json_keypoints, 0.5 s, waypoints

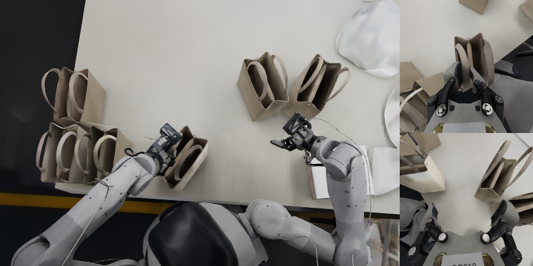R 252 -438 365, 76 33 -56, 40 -92 -1, 126. L 338 -52 365, 25 -56 -79, -91 -41 1, 15. Camera 114 -61 1510, 20 -9 -97, -41 -91 0
{"right": {"points": [161.1, -478.2, 432.8, 223.0, -371.0, 366.3, 280.8, -505.3, 364.3]}, "left": {"points": [308.1, 14.8, 459.8, 321.8, -59.4, 364.9, 353.7, -44.9, 364.7]}}

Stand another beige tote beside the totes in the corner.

{"left": {"points": [314.3, 85.1, 455.7, 365.1, 31.5, 360.7, 377.5, 47.2, 360.5]}}
